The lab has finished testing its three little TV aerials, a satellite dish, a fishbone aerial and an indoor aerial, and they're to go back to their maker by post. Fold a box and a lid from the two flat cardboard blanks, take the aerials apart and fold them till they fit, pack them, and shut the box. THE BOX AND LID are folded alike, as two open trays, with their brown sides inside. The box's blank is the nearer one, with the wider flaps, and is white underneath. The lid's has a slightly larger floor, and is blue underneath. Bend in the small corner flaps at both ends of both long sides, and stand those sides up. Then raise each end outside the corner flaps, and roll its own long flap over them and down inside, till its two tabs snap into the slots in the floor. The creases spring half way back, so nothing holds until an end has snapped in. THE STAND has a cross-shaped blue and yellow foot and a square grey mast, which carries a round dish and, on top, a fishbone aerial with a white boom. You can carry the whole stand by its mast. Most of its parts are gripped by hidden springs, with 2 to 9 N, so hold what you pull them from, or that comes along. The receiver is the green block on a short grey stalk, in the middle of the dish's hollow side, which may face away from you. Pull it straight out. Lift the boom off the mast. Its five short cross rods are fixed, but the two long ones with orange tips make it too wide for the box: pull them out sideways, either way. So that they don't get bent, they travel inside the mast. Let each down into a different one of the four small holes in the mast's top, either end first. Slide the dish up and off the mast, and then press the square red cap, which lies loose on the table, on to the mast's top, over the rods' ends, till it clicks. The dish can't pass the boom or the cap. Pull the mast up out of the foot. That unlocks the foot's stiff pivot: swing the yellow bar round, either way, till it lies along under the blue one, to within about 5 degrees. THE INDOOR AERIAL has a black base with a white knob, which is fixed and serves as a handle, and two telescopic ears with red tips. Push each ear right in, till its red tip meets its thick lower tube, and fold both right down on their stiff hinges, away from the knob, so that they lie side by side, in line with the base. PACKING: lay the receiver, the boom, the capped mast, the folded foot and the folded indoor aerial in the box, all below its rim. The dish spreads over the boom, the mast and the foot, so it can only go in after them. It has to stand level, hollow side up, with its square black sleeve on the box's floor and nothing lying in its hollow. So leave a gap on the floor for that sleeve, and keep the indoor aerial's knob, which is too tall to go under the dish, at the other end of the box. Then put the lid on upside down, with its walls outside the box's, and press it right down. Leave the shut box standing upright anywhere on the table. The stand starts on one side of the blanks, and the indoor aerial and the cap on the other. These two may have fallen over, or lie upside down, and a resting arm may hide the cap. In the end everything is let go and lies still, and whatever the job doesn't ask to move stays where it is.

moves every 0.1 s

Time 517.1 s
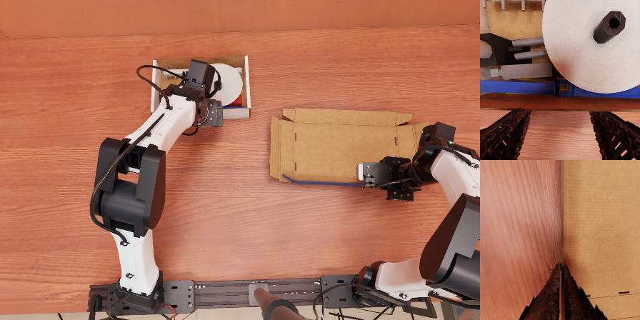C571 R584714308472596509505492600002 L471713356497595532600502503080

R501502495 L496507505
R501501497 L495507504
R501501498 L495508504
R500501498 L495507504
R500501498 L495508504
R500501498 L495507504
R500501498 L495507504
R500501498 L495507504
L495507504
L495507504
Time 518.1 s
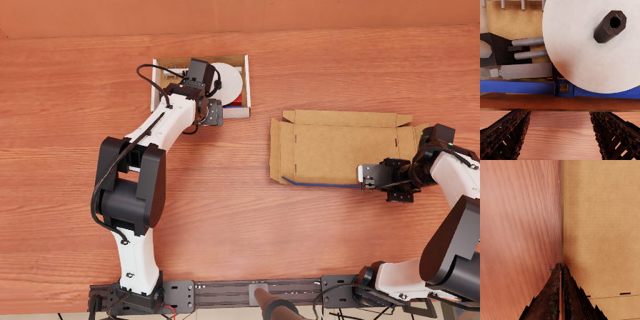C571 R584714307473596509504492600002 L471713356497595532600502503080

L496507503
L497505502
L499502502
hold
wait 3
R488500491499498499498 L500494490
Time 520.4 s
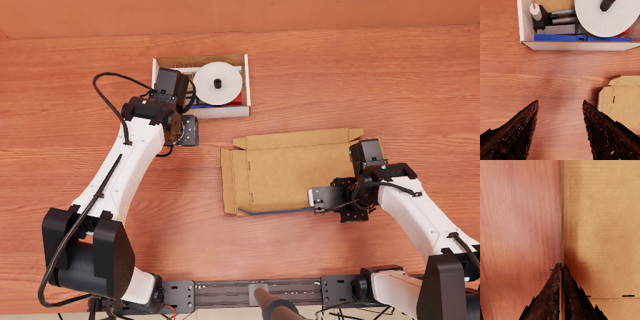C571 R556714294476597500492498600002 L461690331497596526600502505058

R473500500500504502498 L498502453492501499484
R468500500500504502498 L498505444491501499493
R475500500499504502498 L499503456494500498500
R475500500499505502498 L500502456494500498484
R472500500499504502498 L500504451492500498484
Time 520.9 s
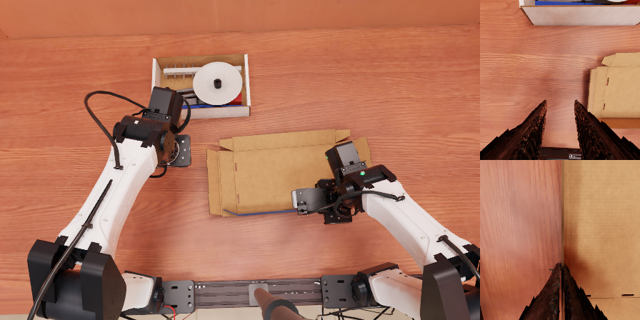C571 R546714293476597501491497600002 L459690317497598519600502505035

R467500499499504502498 L499506444490500499493
R474500500498504502498 L501504455493500498500
R473500501498504502498 L501505456493500498484
R469500503499504501498 L501506451492501498484
R465499504499503501498 L501507445491501499492
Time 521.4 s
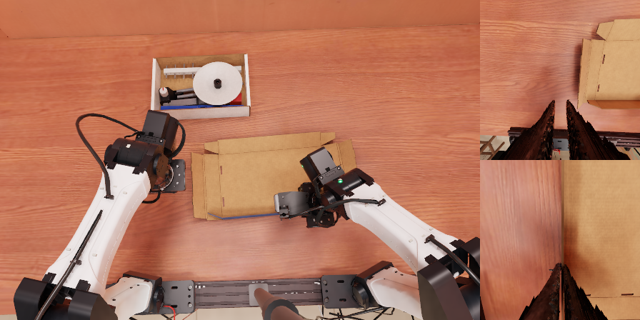C571 R536715291476597500491497600002 L457691301498599510600502505016

R471499504499504502498 L502506455493501499500
R474499503499504502498 L502506460493500499484
R476499503499503502498 L501507463493500499484
R476499503498503502498 L501507464493500499500
R478499503498502502498 L501506468494500499500
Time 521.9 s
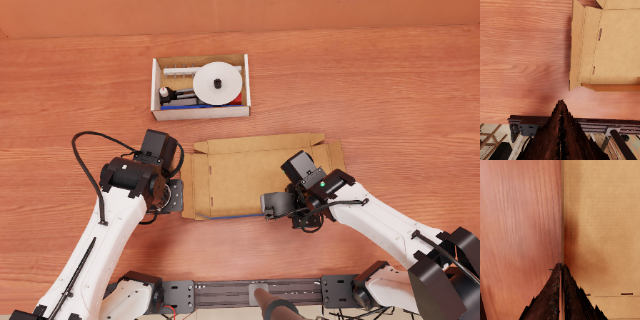C571 R529715291477597501492498600002 L457691291498600505600502505000

R480499503499502503498 L502507470495500499500
R481499504499502503498 L502507473495500499500
R482499503499502503498 L501507474495501499500
R482499503499501503498 L501507476495501499500
R482499503499501503498 L501507476495501499500
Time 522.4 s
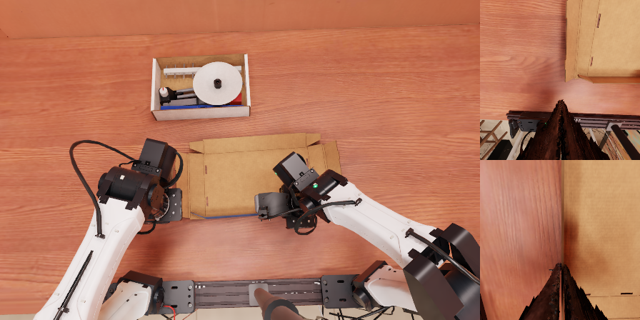C571 R526715290478597501493497600002 L456691286499600503600501505000

R482499503498501503498 L501507476495501499500
R484500503498501503498 L501506478495501499500
R486499503498501503498 L502506481495501500500
R487499502499501503498 L502506483496501500500
R487499502499501503498 L502507484496500500500
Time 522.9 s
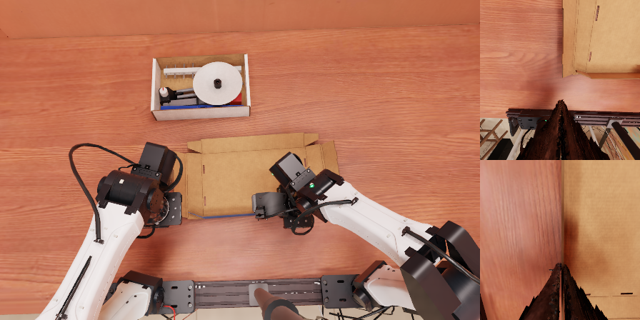C571 R525715291478597501493497600002 L457691284499600502600501505000

R488500502498501503498 L501507484496500500500
R489500503498501503498 L501507484496500500500
R489500503498501503498 L501507485496501500500
R489499503498501503498 L501506485496501500500
R489499503498501503498 L501506485496501500500
R489499503498501503498 L501506485496501500500
R489500503498501503498 L501506485496501500500
R489500503498501503498 L501506485496501500500
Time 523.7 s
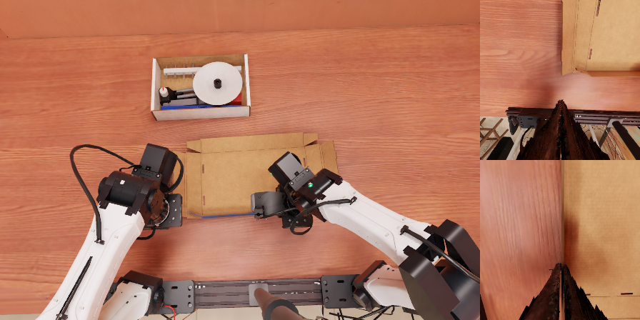C571 R525715291478597501493497600002 L457692282499600500600501505000

R490500501499500503498 L501505488
R491500501499500503498 L501503493
R491500501499500503498 L500502496
R491500501 L500501497
R491500501499500503498 L500501497
R491500501 L500501497
R491500501 L500501497
R492500500 L500501498
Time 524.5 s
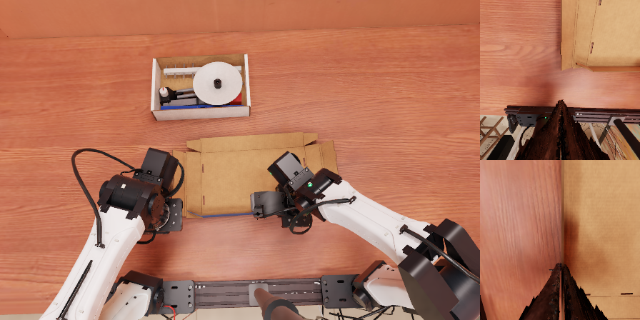C571 R524715291478597501493497600002 L457693280499600499600501505000

R492500500
R492500500
R492500500
R493501500 L505512499
R494502499 L511522499
R495503499 L514530500
R497504498 L514531501
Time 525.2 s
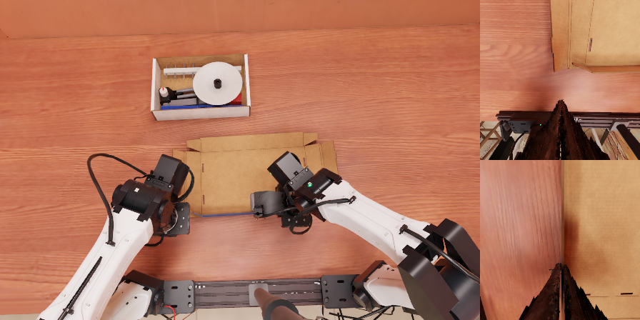C571 R524715291477597501494497600002 L460700280499600499600501503000

R497504498 L514532500
R497504497 L514532500
R497504497 L514532500499497501500
R497504497 L513532499499497501500
R497504497 L509521508499497501500
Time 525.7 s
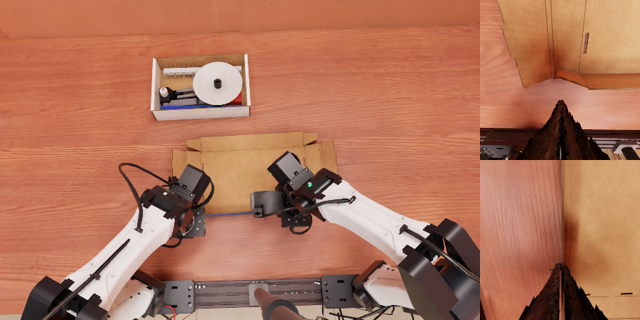C571 R524715291477597502494497600002 L467713280500600498600501503000

R497504497 L505510517
R497504497 L504502526
R497504497 L506497535
R497504497 L506495540504500499500
R497504497 L506496539503501499500
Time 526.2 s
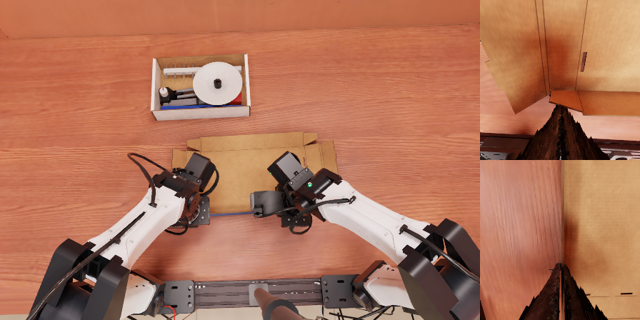C571 R524715291477597502494497600002 L468715287498600494600502505000

R497504497 L502473526503501499500
R497504496498499502498 L498450514504501499500
R497504496498499502498 L501441516506507497514
R497504496498499502498 L506444524508512494507
R497504496498499502498 L512467535506524493511
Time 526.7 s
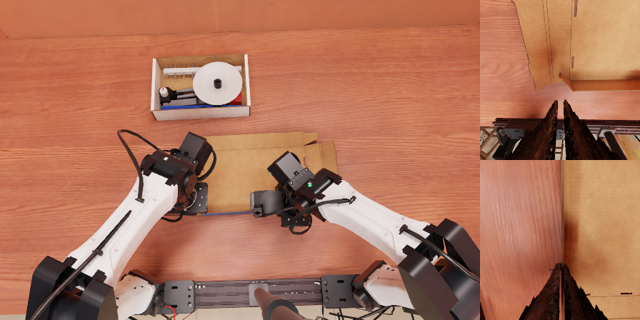C571 R524715292477597502494497600002 L469699291499600496600501498009

R497504496498499502498 L517487541505533492506
R498504496498499502498 L520501544504540492515
R498504496498499502498 L521506545504543492511
R497503496498499502498 L521504547505545492515
R498504496498499502498 L522504548507545491511
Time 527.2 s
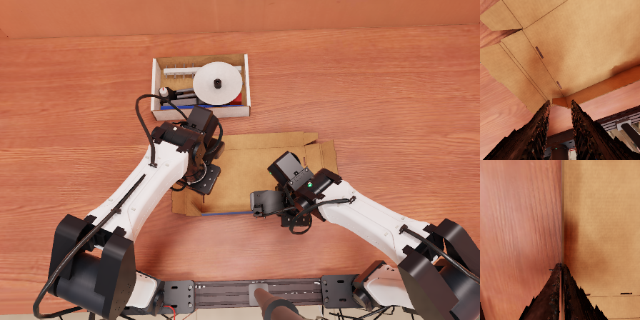C571 R524715292477597502494497600002 L476700306507600496588492453032

R498504496498499502498 L522504549508546491515
R498504496498499502498 L522505548508546491511
R498504496498499502498 L522505549509546491515
R498504496498499502498 L522506549510546491511
R498504496498499502498 L522505548512545491515
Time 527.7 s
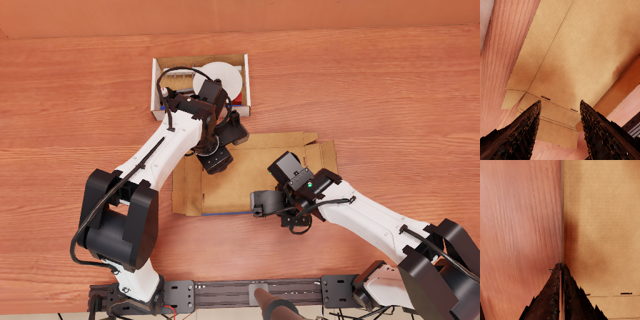C571 R524715292477597502494497600002 L485704323515599496550489414057

R498504496498499502498 L522506548512545491510
R498504496498499502498 L518511542511540492511
R498504496498499502498 L515516537510534493507
R498504496498499502498 L509522524507523494500
R498504496498499502498 L505524517505514496500
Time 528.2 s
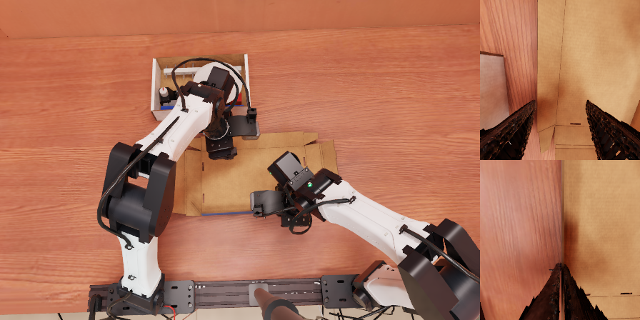C571 R524715292477597502494497600002 L491710334521598498512496401071

R498504497498499502498 L501525511503507497500
R498504497498499502498 L498530505501504498500
R497504498498499502498 L497525497498502499485
R498504499498499502498 L496517492497501499485
R497504500498499502498 L497506492499501499478
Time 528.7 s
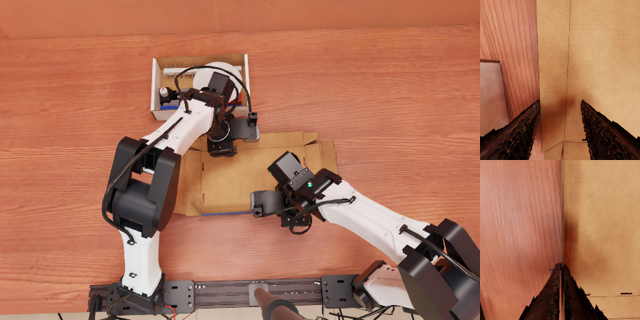C571 R524715292477597502494497600002 L492717338524597503507502400053

R497504501498499502498 L498502486498501499485
R497504501498499502498 L497499481496501499478
R497504502 L501498478495501499484
R497505503 L505506483494501498479
R498504503 L507516488493502498486
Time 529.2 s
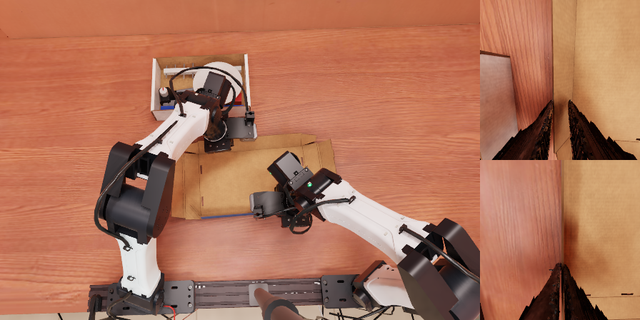C571 R524715291476597501492497600002 L490715338523597508508507401019

R498504503 L507518487492502498479
R498504503 L507518484491502498485
R497504503 L507519483490502498491
R498504503 L506519483491502498492
R498504503 L507519483491502498492
R497504503 L507519483490502498492
R497504503 L506519483491502498492
R498504503 L507519483491502498492
R498504503 L507519483491502498492
R498504503 L506519483491502498492
R497504503 L507519483491502498492
R498504503 L507519483491502498492
R498504503 L506519483491502498492
R497504503 L507518483491502498514
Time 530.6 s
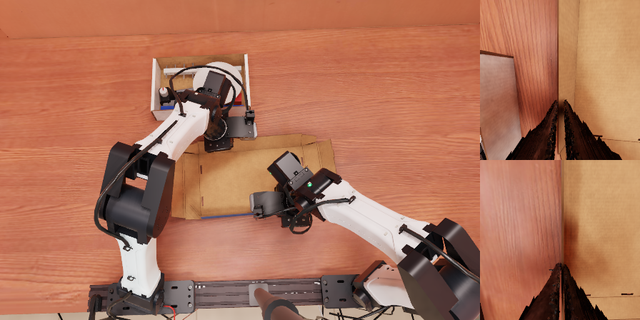C571 R524715291476597501492497600002 L490714339523597509508507401010

R498504503 L507516483491502498500
R498504503 L507515483491502498507
R498504503 L505510488493501498500
R498504503 L505509489493501498507
R498504503 L505508488493501498508
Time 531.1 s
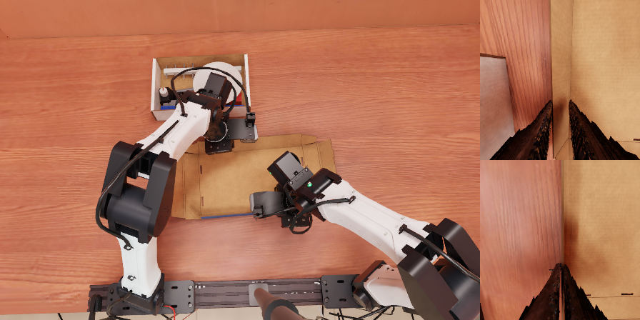C571 R524715291476597501492497600002 L491715337523597506507504400026

R498504503 L505509487494501498500
R498504503 L505510487495501499500
R497504503 L505511486495501499500
R498504503 L505512483495501499500
R498504503 L505513481495501499500
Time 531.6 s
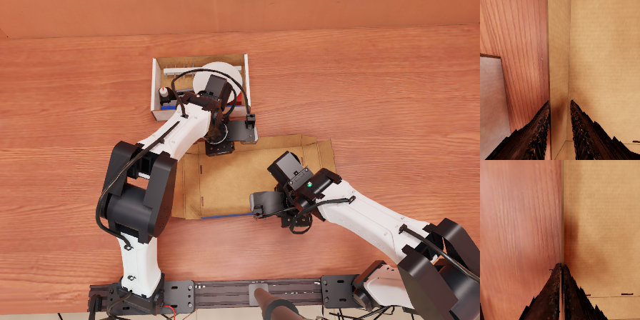C571 R524715291476597501492497600002 L491717336523597505508503400028

R498504503 L505511482495502499500
R498504503 L504507486496502499500
R498504503 L504503490497502498500
R498504503 L504502492497501498500
R498504503 L504502492498501498500
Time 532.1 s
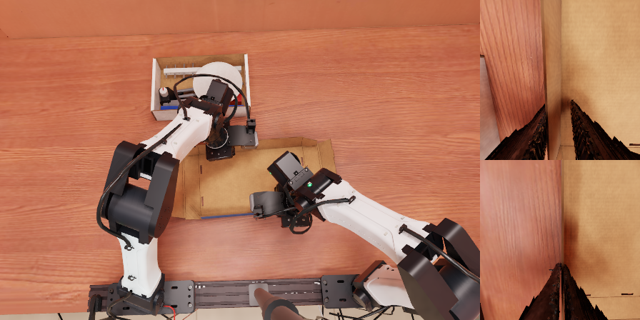C571 R524715291476597501492497600002 L491719334523597503507501400028

R498504503 L504501493498501498500
R498504503 L504501492498502498500
R498504503 L505500494498502498500
R498504503 L505500494498502498500
R498504503 L505500494498502498500
R498504503 L504500494498502498500
R498504503 L505500494498502498500
R498504503 L504500495498502498500
R498504503 L504500494498502498500
R498504503 L504500495
R498504503 L504500494498502498500
R498504503 L504500494498502498500
R498504503 L504500494
R498504503 L505500494498502498500
R498504503 L504500494498502498500
R498504503 L504500495
R498504503 L504500495
R498504503 L504500495
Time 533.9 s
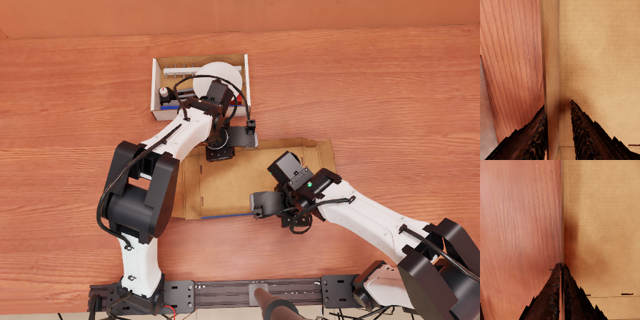C571 R524715291476597501492497600002 L491719333523597502508500400028

R498504503 L504500495
R498505503 L504500495
R498504503 L504500496
R498504503 L503500497
R498504503 L502500499
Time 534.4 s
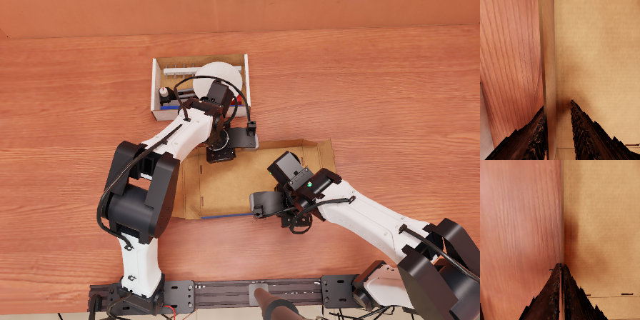C571 R524715291476597501492497600002 L492719332524597500507499400028

R497504503
R498504503
R498504503 L501499501500500500493
R498504503 L502499502500500500493
R498504503 L501499503501500500489
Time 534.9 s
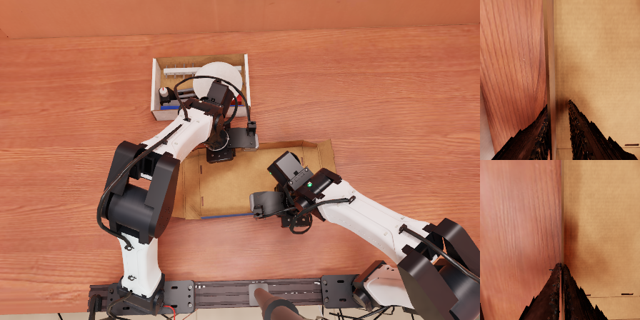C571 R524715291476597501492497600002 L492719332524597500507499400020

R498504503 L501498505501500500492
R498504503 L501498504500500500482
R498504503 L502499502500500499485
R498504504 L503500498
R498504504 L503501497
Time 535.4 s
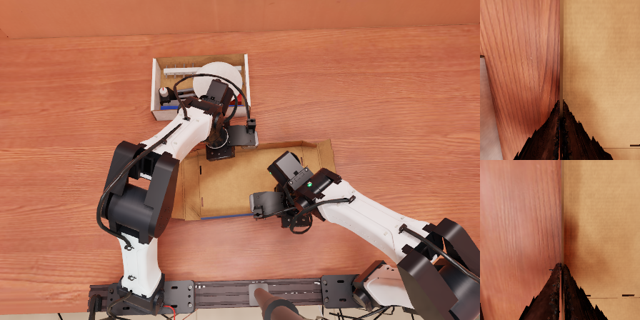C571 R524715291476597500491497600002 L491719333523597503508501400002

R498504504 L503501497
R498504504 L503501497
R498504504 L503501497
R498504504 L503501497
R498504504 L503501497
R498504504 L503501497
R498504504 L503501498
R498504504 L503501498
R498504504 L503501498
R498504504 L503501498
R499503502499501501514 L503501498
R500502500500500500509 L503501498
R501500498501499500516 L503501498
R503497497502498499509
R504476494502499500505 L500501502
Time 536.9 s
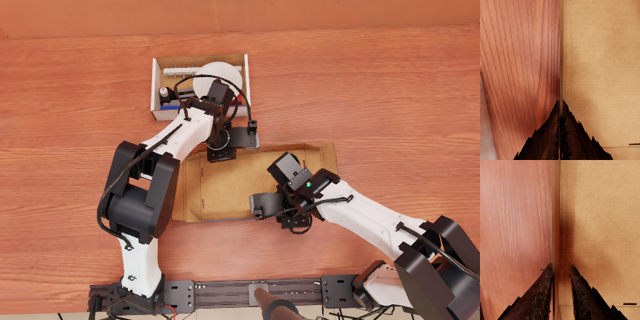C571 R524715290477597498491499600021 L493718332526597500506498400002

R503455490 L498501504
R513451491509500502495 L496501506501499503499
R521457496515500505495 L494502507502498503499
R540478493517500504490 L493502509503497504499
R556499486516500501492 L492502511503497504499
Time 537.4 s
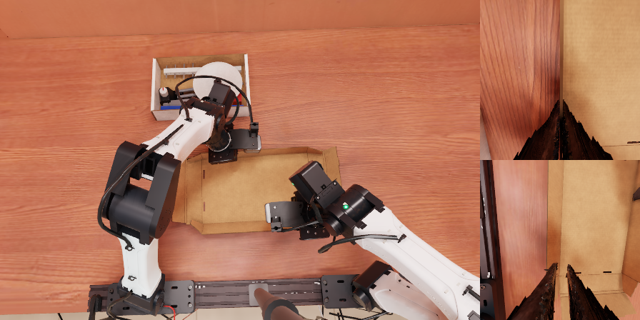C571 R533701284471595511491486599011 L494718330527596497503496400002

R562512485517499499492 L492502510503497504499
R561515485518498499500 L492502511503497504499
R544523489514496498495 L492502511503497504499
R527530492509493498500 L492502511504497504499
R511536494503493498500 L492502512504496504499
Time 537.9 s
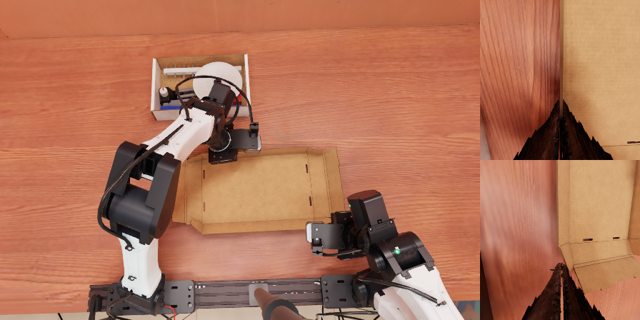C571 R553710281472591530494467594000 L494718330528596497503496400002

R504535496501494500500 L492502511503496504499
R499522504500496500500 L492502510503496504499
R498510510 L492502511503496504499
R497500516 L492502511503497504499
R497495521 L492502511503496504499
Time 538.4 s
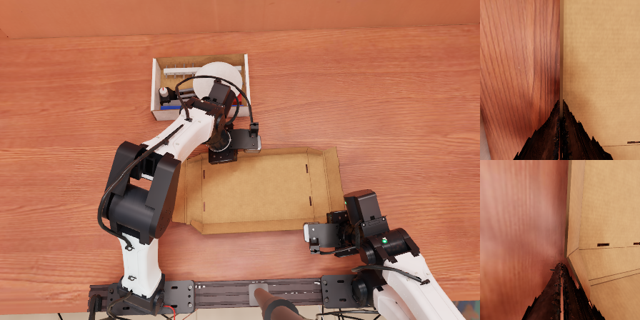C571 R553719283473592527490469595000 L494718330528596497503496400002

R496489527 L492502512504497504499
R494485531504500502500 L492502511503497504499
R494485530503500502500 L492502511503497504499
R493484532504500502500 L493502511504497504499
R502460524506500503500 L494502511503498503499
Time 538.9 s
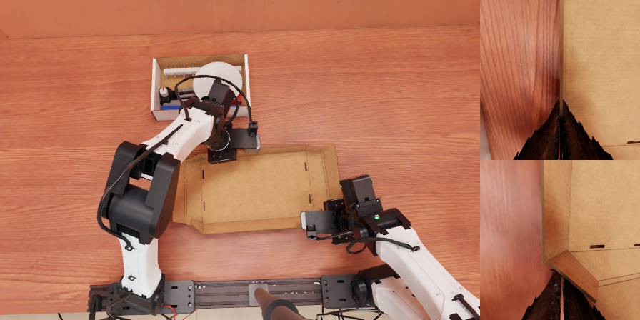C571 R552719288475594521490476596000 L493718330527596498506496400002

R512437514508499503500 L495501510503499503499
R514430514511506508500 L495501509503500503499
R511438517514512513500 L493502510504499504499
R507454514510520519500 L492502512504498504499
R503462513508526524500 L492502512504497504499
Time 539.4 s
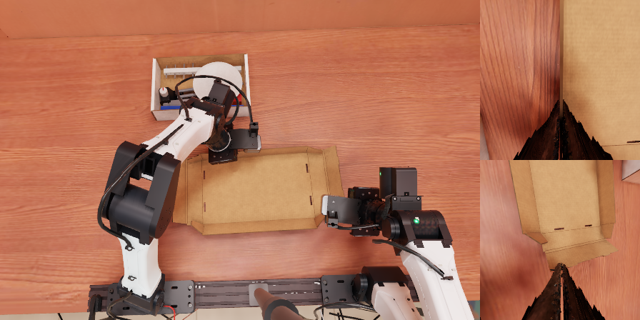C571 R559699293469588536510465593000 L494718330528596497504495400002

R501463515507530528500 L492502512504497504499
R501462516507531531500 L492502512504497504499
R501460518507531534500 L492502511504497504499
R501460517507531536500 L492502511504497504499
R500460516506529538500 L492502510503498504499
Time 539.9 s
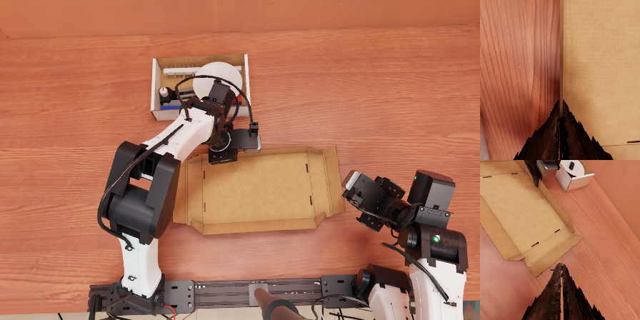C571 R561687300461572558553466578000 L494718330528596497504495400002

R500461514505528540500 L492502510503497504499
R501464513504525542500 L492502510503497504499
R502466512502524544500 L492502510503498504499
R499479506499516534500 L492502510503498504499
R496490500496508523500 L492502510503497504499
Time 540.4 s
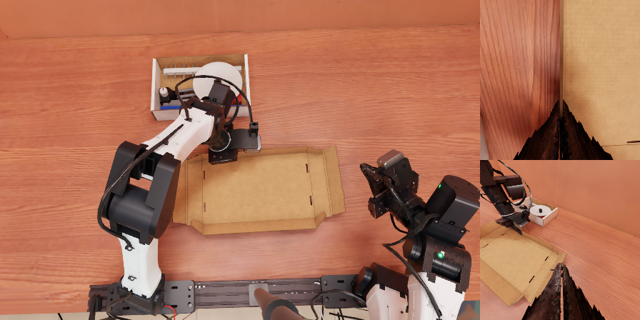C571 R563672307457544579585491551000 L494718330528596497504495400002

R496499497496504513500 L492502511503497504499
R499499498498502508500 L492502510503497504499
R500500498499502505500 L492502510503498504499
R500499498500501503500 L492502510503498504499
L492502510503498504499
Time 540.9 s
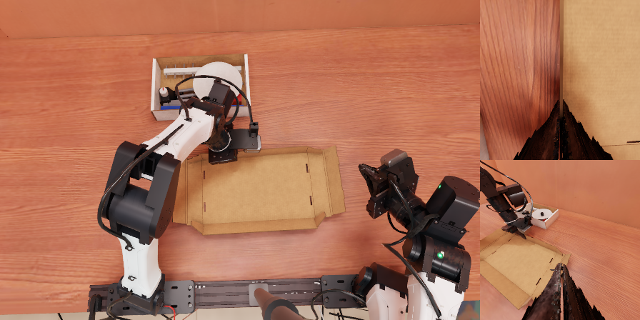C571 R563672307456543579587499550000 L494718330528596497504495400002

L492502511504497504499
L492502511504497504499
L492502510503498504499
L492502510503498504499
L492502510503497504499
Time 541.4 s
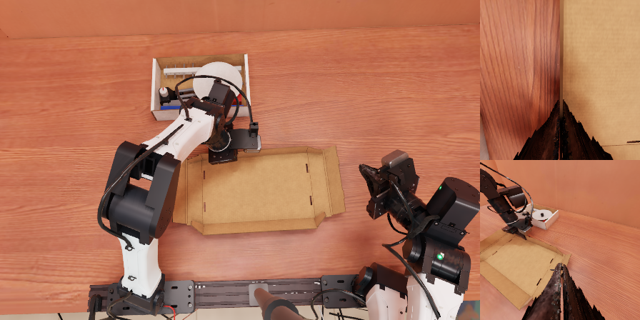C571 R563671307456542579587500549000 L494718330528596497504495400002

L492502510503498504499
L492502510503498504499
L492502510503498504499
L492502510503498504499
L492502510503498504499
L492502509503498504499
L495501508503498503499
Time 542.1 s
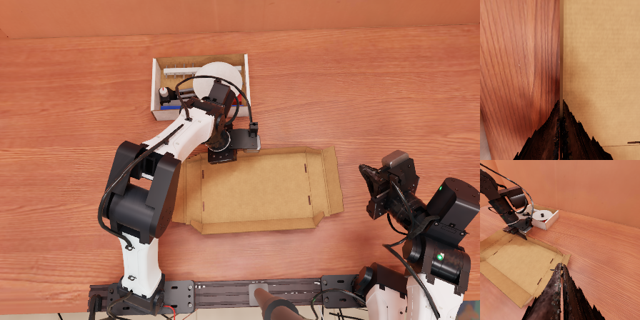C571 R563671307455542579587500549000 L493719330526597497504496400002

L497500507502498502499
L498500506
L498499505
L499499505
L499499505
L499499505
L492480505512499501499
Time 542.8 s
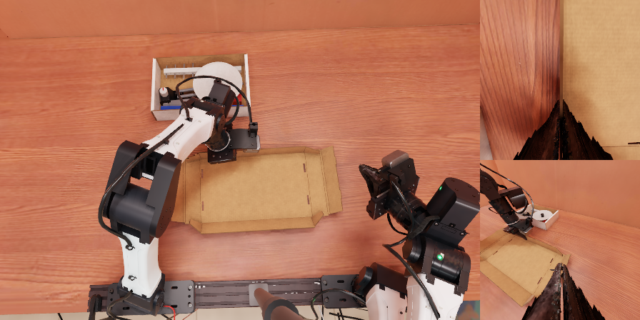C571 R563671307455542579587500549000 L493719331525597499505498400002

L486462504521499502499
L485448513526500503499
L488441526528500502499
L492445537528500502499
L491452537526499503499
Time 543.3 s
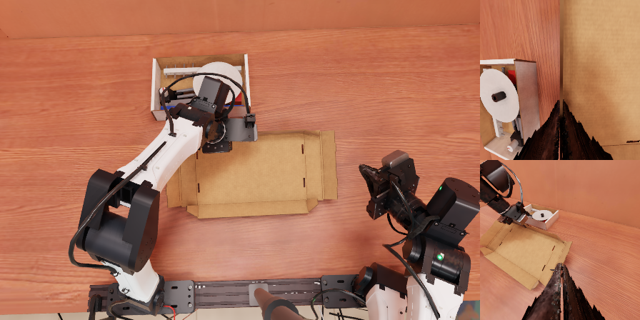C571 R563671307455542579587500549000 L490703340523592531504531405002

L491451537526499503499
L492446539528499502499
L492444533531499501499
L492445525533498501499
L490453513532498502499
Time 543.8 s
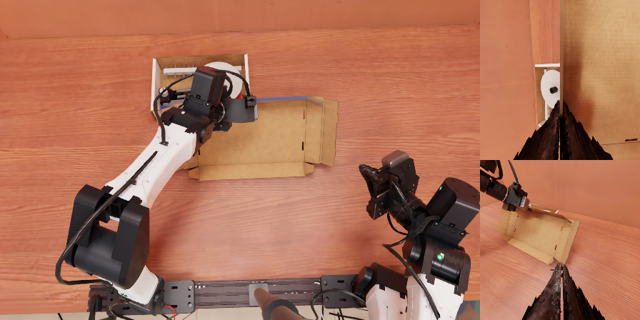C571 R563671307455542579587500549000 L490686356523572566504567426002

L490462506530498503499
L491473487529498504499
L494481468528498504499
L497488452527499505499
L496494448527498504499
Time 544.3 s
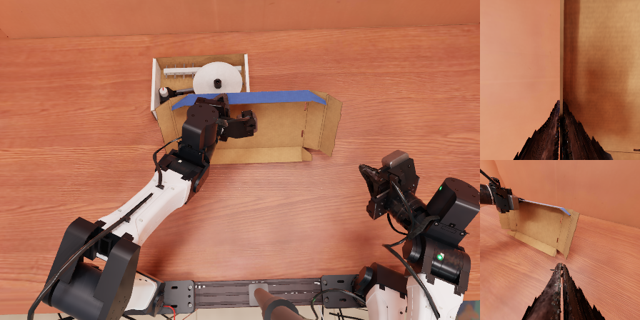C571 R563671307455542579587500549000 L490674349522533592502594466002

L495505443525497504499
L494515440523497504499
L494519457512497504499
L493522478500496505499
L492518492496496503499
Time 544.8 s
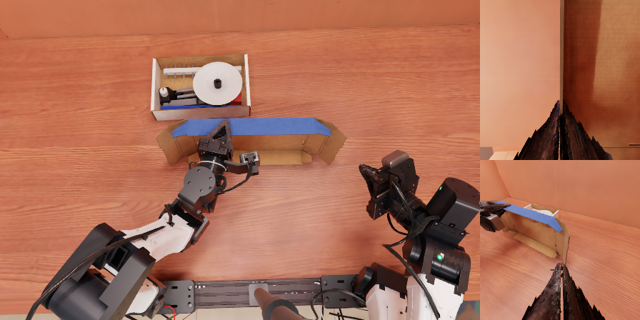C571 R563671307455542579587500549000 L491674334522506597500600494002

L491512495497496501499
L493511495497497501499
L493511495497498501499
L494511495497498501499
L494511495497498501499
L494511495497498501499
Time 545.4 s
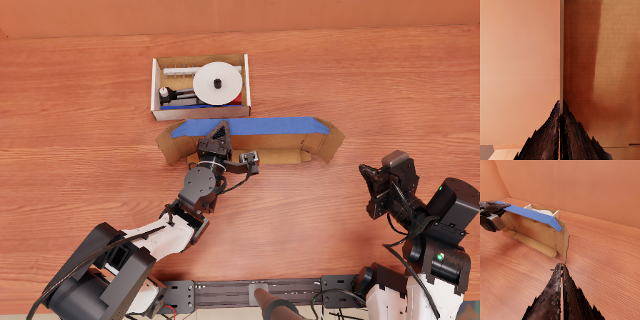C571 R563671307455542579587500549000 L490674334521506598500600494002

L494511495497498501499
L494511495497498501499
L495509496497498501499
L497505497
L499503498
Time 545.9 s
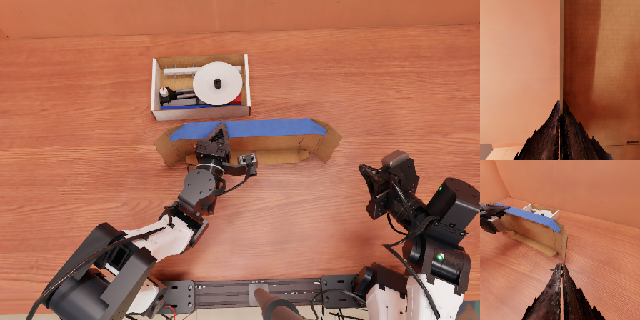C571 R563671307455542579587500549000 L489676333520508598500600492002

L499502498
L499502498
L499502498
L499502498
L499502498
L499502498
L499502499
L499502499
L499502499
L499502499
L499502499
R491494510496498498500 L499506499502500500499
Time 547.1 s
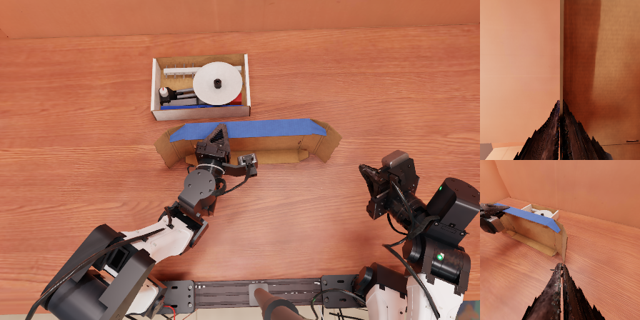C571 R562672307455543579587500549000 L489676332519508598500600492002

R483489520493497497500 L499511499503500500499
R480482527492497496500 L500515501503499501499
R489480523495501496500 L500516501
R493481521497502496500 L499515500
R492482518497501497500 L499515499496500501499
